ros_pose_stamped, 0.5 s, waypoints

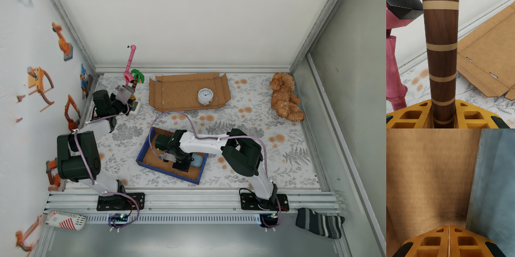R 155 34 27, -1 -7 -100, 96 -28 1, 0. L 454 294 158, 87 -36 -35, -47 -82 -32, 16. Camera -179 -1 946, 50 0 -87, 0 -100 0
right_pose: {position: {x: 0.1547, y: 0.0336, z: 0.0269}, orientation: {x: 0.800, y: 0.598, z: -0.027, w: 0.026}}
right_gripper: {position: 0.0000}
left_pose: {position: {x: 0.4535, y: 0.2935, z: 0.1577}, orientation: {x: 0.765, y: -0.297, z: 0.572, w: 0.012}}
left_gripper: {position: 0.0164}

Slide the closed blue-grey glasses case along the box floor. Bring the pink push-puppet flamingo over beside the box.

right_pose: {position: {x: 0.1576, y: 0.0498, z: 0.0261}, orientation: {x: 0.806, y: 0.591, z: -0.002, w: 0.007}}
left_pose: {position: {x: 0.4569, y: 0.2927, z: 0.1613}, orientation: {x: 0.765, y: -0.305, z: 0.567, w: 0.016}}
left_gripper: {position: 0.0000}
